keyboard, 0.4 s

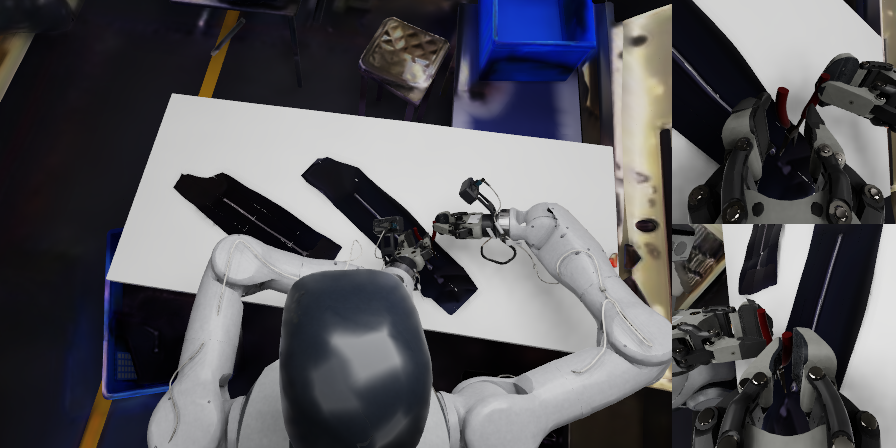R 246 1012 359, -90 41 15, 38 56 73, 9. L 206 1024 329, 43 51 74, 81 -59 -6, 29. Camera 1144, -1 94 34, 100 1 0

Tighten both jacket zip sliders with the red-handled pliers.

R> d6 w2 k1 e1 x9 L> a14 r15 s21 e1 z11
